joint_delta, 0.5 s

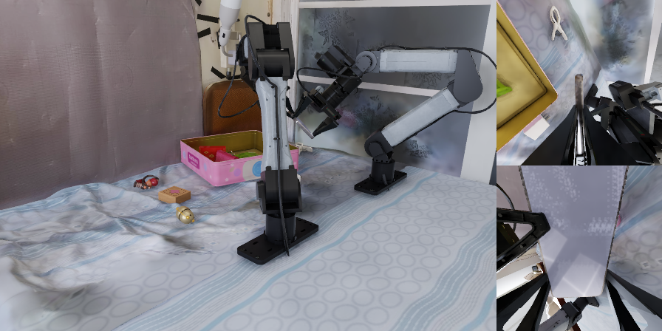R joints 17 41 39 -48 -19 69, 192 -113 168, 49 49 -72, -51 -51 -69, 76. L joints -39 115 105 -65 45 -7, 262 -134 186, -31 -66 -69, -48 -52 71, 9. Camera -494 851 455, 65 -69 -33, -73 -69 0

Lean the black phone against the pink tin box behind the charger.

R496500499500498497522 L501500498500500502491
